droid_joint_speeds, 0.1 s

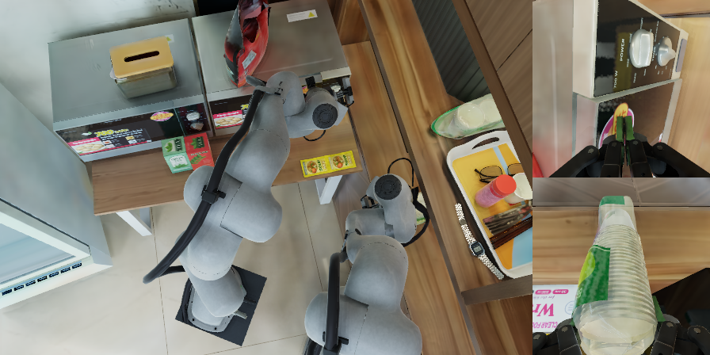R joints -28 -23 30 -161 -21 153 -104, 421 -266 188, 23 -34 -91, 83 56 0, 64. L joints -38 10 31 -123 52 162 -2, 674 142 260, 62 24 -75, -56 -54 -63, 0. Camera -111 11 1589, 32 12 -94, 35 -94 0

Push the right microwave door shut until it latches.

[0.00, 0.00, 0.00, 0.00, 0.00, 0.00, 0.00, 0.73, 0.00, 0.00, 0.00, 0.00, -0.03, 0.01, 0.02, 1.00]
